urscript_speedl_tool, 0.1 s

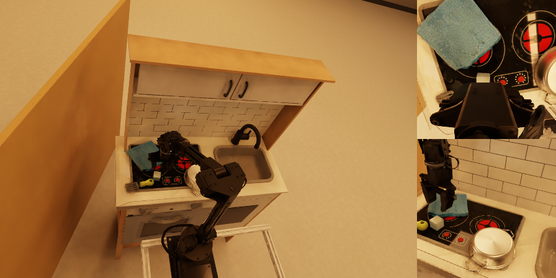R 73 772 496, 0 100 1, 100 0 4, 41. Camera 843, 23 75 63, 96 -29 0

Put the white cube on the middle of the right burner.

speedl(in_tool([-0.007, -0.004, -0.001, 0.00, 0.00, 0.00]), a=5)
rq_move(69)
